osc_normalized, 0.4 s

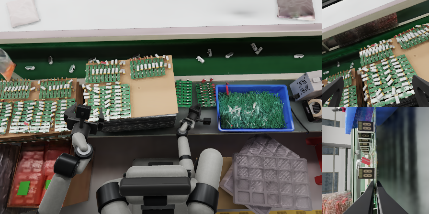R 462 -236 49, 83 -48 -29, -34 -1 -94, 3. L 273 266 555, 92 0 -39, -12 -95 -28, 89. Camera 21 -21 1337, 31 2 -95, 2 -100 -1

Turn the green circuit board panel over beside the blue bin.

[-0.017, -0.018, -0.015, -0.012, 0.006, -0.006, 1.00, 0.000, 0.000, 0.000, 0.000, 0.000, 0.000, -0.98]
